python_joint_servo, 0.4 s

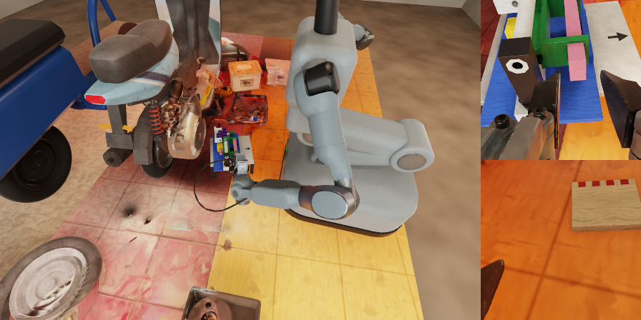R joints 58 -45 -157 91 91 43 32, 39 -645 110, 32 -73 -61, -93 -37 -4, 101. L joints 93 -44 -22 -101 -12 -15 46, 268 133 216, 31 -84 -45, -95 -31 -8, 28. Camera 63 880 1126, 16 -63 -76, -97 -25 0
right.servo_j([1.015, -0.777, -2.738, 1.580, 1.587, 0.756, 0.556])
right.gripper.move(0.101)
left.servo_j([1.628, -0.761, -0.387, -1.759, -0.205, -0.261, 0.810])
left.gripper.move(0.028)

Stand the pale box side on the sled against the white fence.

right.servo_j([1.280, -0.928, -2.722, 1.139, 1.575, 0.653, 0.341])
left.gripper.move(0.029)
